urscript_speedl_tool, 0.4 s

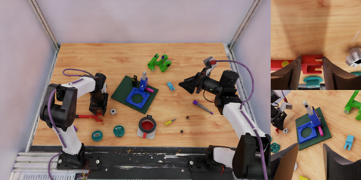R 213 740 491, -77 17 61, 62 40 67, 47. L -207 940 427, 0 100 -1, 100 0 -4, 38. Camera 954, -2 86 52, 100 2 0

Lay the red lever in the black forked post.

speedl(in_tool([0.000, 0.000, 0.000, 0.00, 0.00, 0.00]), a=5) # right
rq_move(117) # right
speedl(in_tool([0.001, 0.001, -0.006, 0.00, 0.00, 0.00]), a=5) # left
rq_move(185) # left
